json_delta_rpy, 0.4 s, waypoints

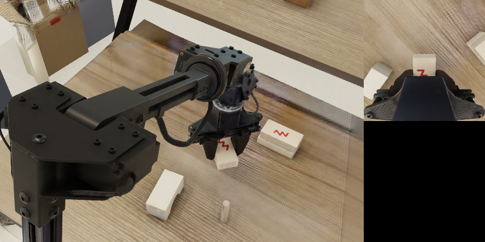R 346 1 61, -1 0 -100, 73 -68 -1, 28. Camera -4 -161 591, 52 35 -78, 55 -83 0

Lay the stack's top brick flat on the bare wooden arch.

{"arm": {"position": {"x": -63.7, "y": 31.7, "z": 3.9}, "rotation": {"roll": 0.0, "pitch": -0.9, "yaw": -28.4}, "grip": 0.00}}
